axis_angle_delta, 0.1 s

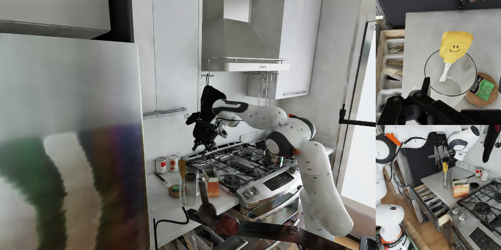R 642 67 299, 15 69 -71, 98 -21 1, 88. Camera -157 953 782, 68 -69 -25, -71 -70 0

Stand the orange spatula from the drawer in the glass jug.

position: -0.4 0.1 0.3; rotation: 0.69 0.69 -0.23 0.4
